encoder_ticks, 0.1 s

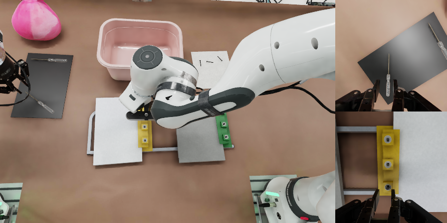R joints 29 29 29 -115 -24 141 -107, 333 -14 73, 3 1 -100, -1 100 0, 24. L joints -32 -6 16 -154 1 149 -70, 399 419 118, 0 0 -100, 80 -60 1, 27. Camera 10 -9 859, 37 -11 -92, -4 -99 10
2375,2378,2375,736,1771,3655,829,24,1688,1979,2234,297,2062,3745,1249,27

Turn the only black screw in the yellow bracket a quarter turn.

2375,2404,2381,752,1771,3647,829,22,1688,1979,2234,297,2062,3745,1249,27
